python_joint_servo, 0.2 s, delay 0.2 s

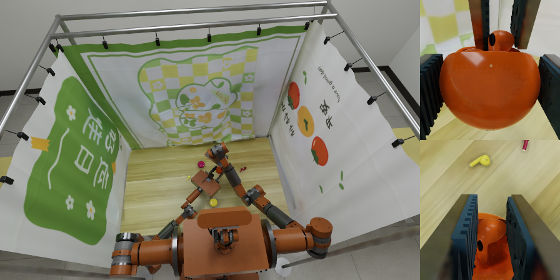R joints 147 -116 -108 -69 -23 125 62, 484 -72 163, 21 -28 -94, -71 -70 5, 16. L joints -83 -90 142 -103 25 13 -21, 462 -39 141, 68 -73 -6, -73 -68 2, 48. Camera -118 41 1395, 54 -3 -84, -8 -100 -2
right.servo_j([2.565, -2.030, -1.887, -1.204, -0.403, 2.189, 1.083])
right.gripper.move(0.016)
left.servo_j([-1.456, -1.578, 2.484, -1.800, 0.441, 0.234, -0.366])
left.gripper.move(0.048)

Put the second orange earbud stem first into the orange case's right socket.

right.servo_j([2.575, -2.025, -1.911, -1.200, -0.367, 2.206, 1.110])
right.gripper.move(0.010)
left.servo_j([-1.464, -1.571, 2.486, -1.806, 0.439, 0.235, -0.368])
left.gripper.move(0.006)
